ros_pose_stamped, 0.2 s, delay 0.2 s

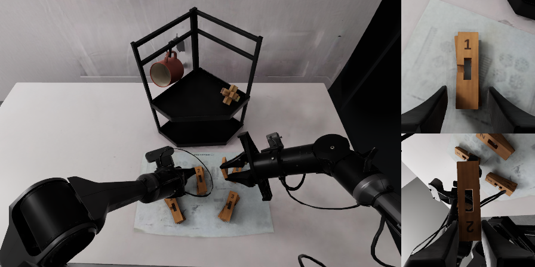R 246 -57 216, 12 79 -60, -65 -39 -65, 24. L 308 121 29, 46 19 -87, 38 -93 -1, 43. Camera 10 2 715, 57 2 -82, 2 -100 -1
right_pose: {position: {x: 0.2465, y: -0.0568, z: 0.2158}, orientation: {x: -0.826, y: 0.340, z: 0.105, w: 0.437}}
right_gripper: {position: 0.0241}
left_pose: {position: {x: 0.3079, y: 0.1211, z: 0.0294}, orientation: {x: -0.949, y: -0.185, z: -0.251, w: 0.053}}
left_gripper: {position: 0.0432}

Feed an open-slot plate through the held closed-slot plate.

right_pose: {position: {x: 0.2463, y: -0.0567, z: 0.2160}, orientation: {x: -0.826, y: 0.340, z: 0.105, w: 0.437}}
right_gripper: {position: 0.0115}
left_pose: {position: {x: 0.3066, y: 0.1214, z: 0.0254}, orientation: {x: -0.950, y: -0.183, z: -0.249, w: 0.056}}
left_gripper: {position: 0.0418}
